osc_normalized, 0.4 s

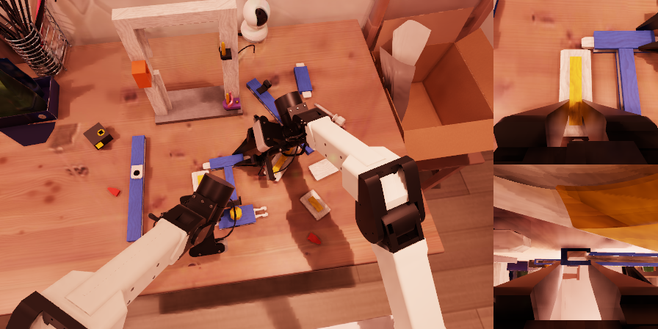R 490 -41 20, -1 84 -54, -100 -3 -2, 28. L 393 59 27, 51 1 -86, 2 -100 0, 15. Camera 152 -4 752, 40 -7 -91, -16 -99 0

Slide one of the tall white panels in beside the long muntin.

[-0.002, -0.003, -0.004, 0.000, 0.000, 0.000, 1.00, 0.017, -0.025, 0.005, -0.007, -0.009, 0.024, 1.00]
